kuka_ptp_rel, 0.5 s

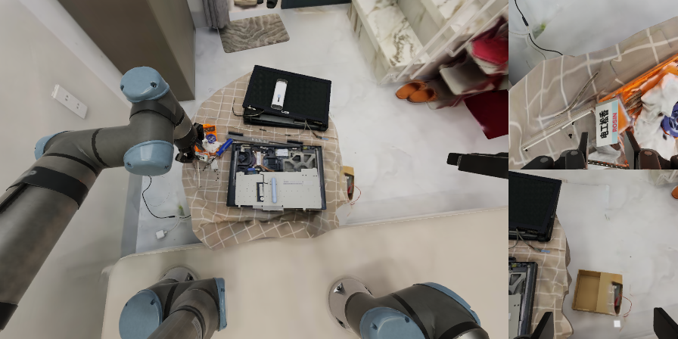R joints -71 -53 -112 -77 81 15, 373 -367 315, 51 0 -86, 1 -100 1, 87. L joints -80 -88 -114 -68 90 -63, 467 250 66, 0 0 -100, 95 -30 0, 36. Camera 229 24 628, 31 4 -95, 6 -100 -3

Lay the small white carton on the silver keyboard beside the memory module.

R: GRIP(87.6)
L: PTP_REL {A1 0.11, A2 -0.95, A3 -0.95, A4 1.91, A5 0.00, A6 0.16}
L: GRIP(35.8)
